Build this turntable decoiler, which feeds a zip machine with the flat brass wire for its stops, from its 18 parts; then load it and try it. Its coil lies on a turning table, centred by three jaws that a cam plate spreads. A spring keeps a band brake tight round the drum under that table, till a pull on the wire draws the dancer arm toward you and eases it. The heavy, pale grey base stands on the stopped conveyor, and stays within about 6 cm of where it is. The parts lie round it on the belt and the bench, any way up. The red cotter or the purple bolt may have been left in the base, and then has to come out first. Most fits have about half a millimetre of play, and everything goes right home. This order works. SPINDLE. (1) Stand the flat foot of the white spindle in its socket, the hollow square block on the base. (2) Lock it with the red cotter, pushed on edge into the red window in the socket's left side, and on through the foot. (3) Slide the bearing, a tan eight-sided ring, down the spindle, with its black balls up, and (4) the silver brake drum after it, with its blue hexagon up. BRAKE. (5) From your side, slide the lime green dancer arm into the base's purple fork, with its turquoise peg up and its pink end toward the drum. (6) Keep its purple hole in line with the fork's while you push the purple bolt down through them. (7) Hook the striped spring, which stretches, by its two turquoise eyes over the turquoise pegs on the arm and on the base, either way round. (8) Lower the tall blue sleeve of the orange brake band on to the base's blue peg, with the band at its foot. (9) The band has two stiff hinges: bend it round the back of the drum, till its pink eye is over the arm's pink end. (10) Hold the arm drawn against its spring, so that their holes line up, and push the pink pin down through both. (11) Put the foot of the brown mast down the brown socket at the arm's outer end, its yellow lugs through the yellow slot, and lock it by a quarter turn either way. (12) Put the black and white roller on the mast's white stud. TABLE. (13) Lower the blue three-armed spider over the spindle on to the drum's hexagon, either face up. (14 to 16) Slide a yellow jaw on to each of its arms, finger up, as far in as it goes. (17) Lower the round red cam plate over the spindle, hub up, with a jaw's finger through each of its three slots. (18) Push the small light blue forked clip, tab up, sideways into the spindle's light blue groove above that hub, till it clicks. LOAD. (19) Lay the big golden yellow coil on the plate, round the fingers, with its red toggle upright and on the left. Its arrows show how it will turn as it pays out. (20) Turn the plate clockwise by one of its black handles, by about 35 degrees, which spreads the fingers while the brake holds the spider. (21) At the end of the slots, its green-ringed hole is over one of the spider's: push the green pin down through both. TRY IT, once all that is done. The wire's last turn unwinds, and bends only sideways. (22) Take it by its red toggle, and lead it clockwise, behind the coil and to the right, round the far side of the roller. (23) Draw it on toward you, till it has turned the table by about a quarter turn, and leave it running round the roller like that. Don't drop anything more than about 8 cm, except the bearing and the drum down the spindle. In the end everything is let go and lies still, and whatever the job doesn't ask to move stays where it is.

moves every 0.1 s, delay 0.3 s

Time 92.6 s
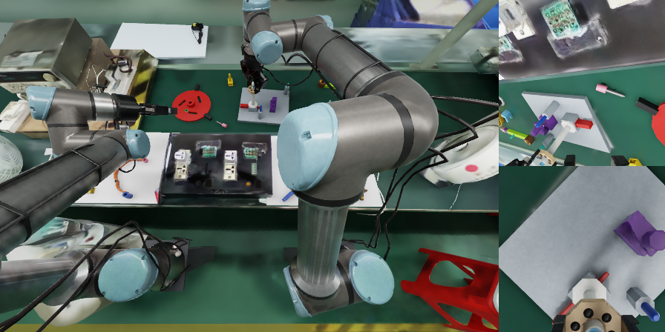C568 R503657402499600501564501423044 L435636357566562543425549544030

R499503499
R499503500
hold
hold
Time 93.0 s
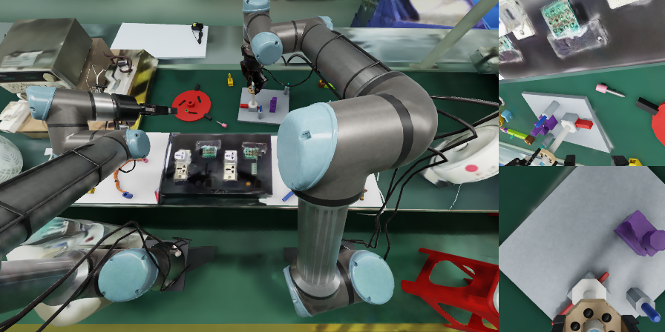C568 R503658401499600501564501423044 L435636357566562543425549544030

hold
hold
hold
hold
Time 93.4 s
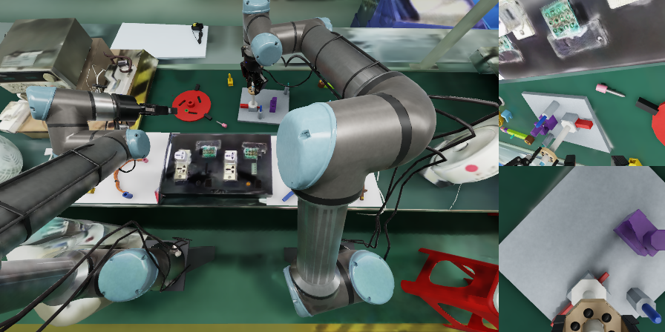C568 R503659401499600500564500423044 L435636357566562543425549544030

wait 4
R501499500500500499514
R501499500500500499508
R501499499500500499508
R500500499500500500508
R500500499500500500508
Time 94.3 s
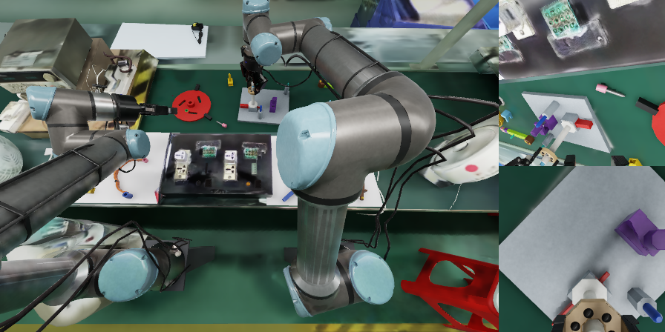C568 R503659402499600500564501423044 L435636357566562543425549544030

hold
hold
hold
hold
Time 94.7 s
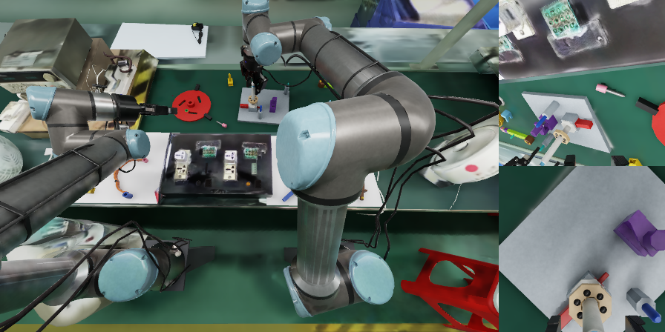C568 R503659401500600500564500423052 L435636357566562543425549544030

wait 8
R500494501
R500488501
R500482501
R500482500
R500480500
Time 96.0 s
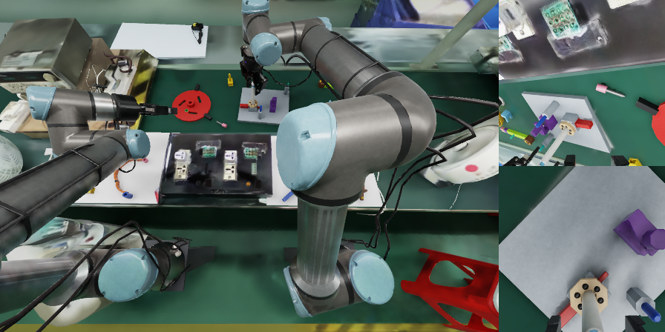C568 R503658401500600500564500423052 L435636357566562543425549544030

R500479500
R500477500
R500476500
R500479500
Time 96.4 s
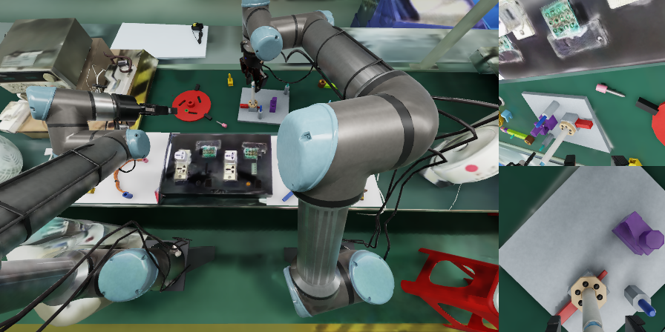C568 R503654401500600500564500423052 L435636357566562543425549544030

R500479500
R500478500
R500480500
R500479500
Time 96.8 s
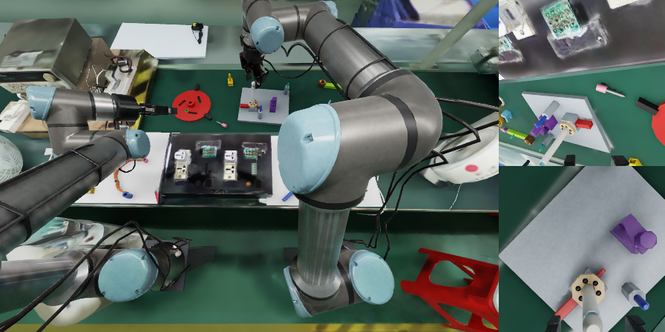C568 R503649401500600500564500423052 L435636357566562543425549544030

R500478500
R500476500
R500479500
R500485500
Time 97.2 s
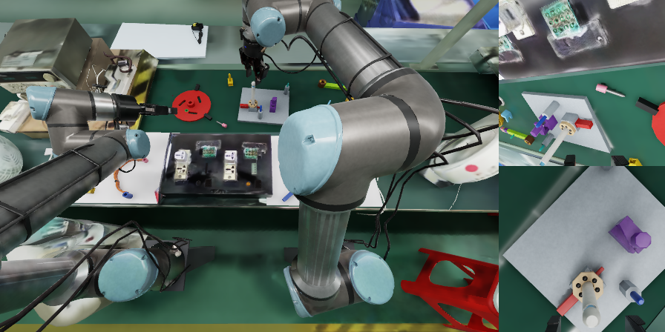C568 R503644401500600500564500423052 L435636357566562543425549544030

R500490500
R500494500
R500497500
R500498500
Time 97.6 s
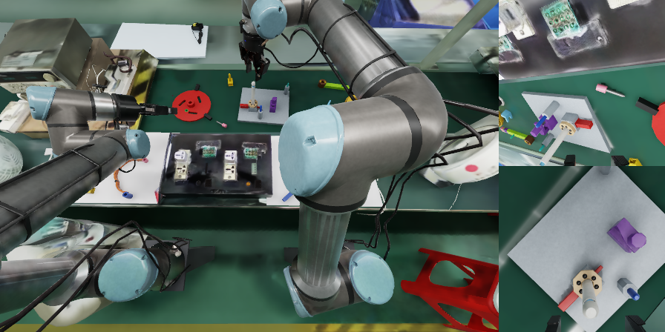C568 R503640401500600500564500423052 L435636357566562543425549544030

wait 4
R506501499499501500500
R521503497497505501500
R544507493494511503500
R572512487489519505500
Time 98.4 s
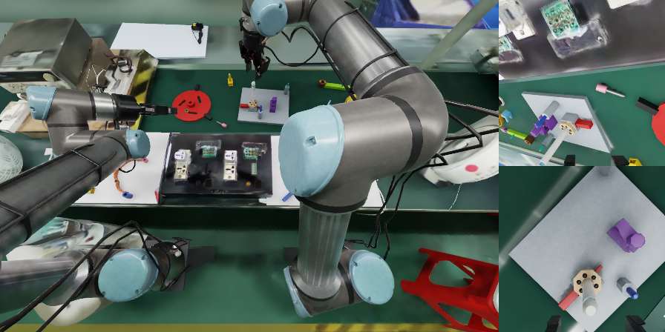C568 R503639401500600500564500423052 L435636357566562543425549544030

R599517477485527507500
R622520465481535509500
R599516469485529508500
R609517457483534510500
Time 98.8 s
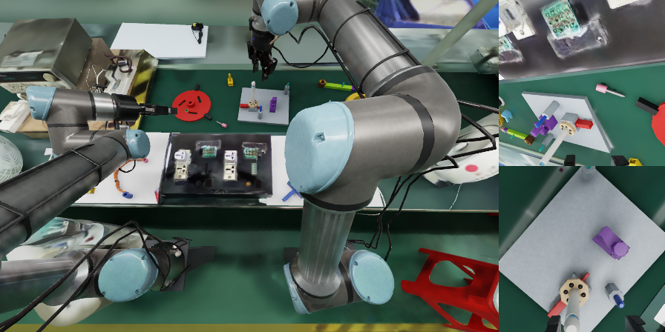C568 R512640400498600496558498418052 L435636357566562543425549544030

R616516443481540512500
R593513451484533510500
R602513437481540513500
R603512423479546516500
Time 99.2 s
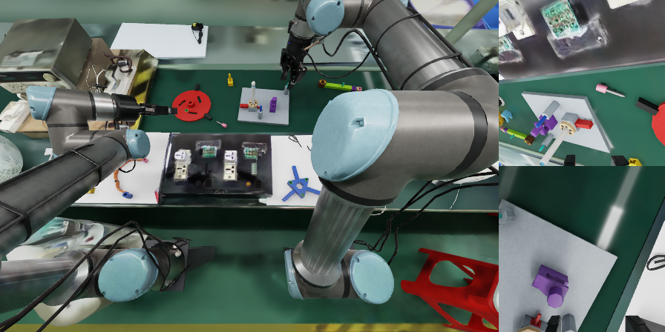C568 R539644393488598484535489407052 L435636357566562543425549544030

R581510436483538514500
R583509423481544517500
R578507414480549519500
R576505404478556523500
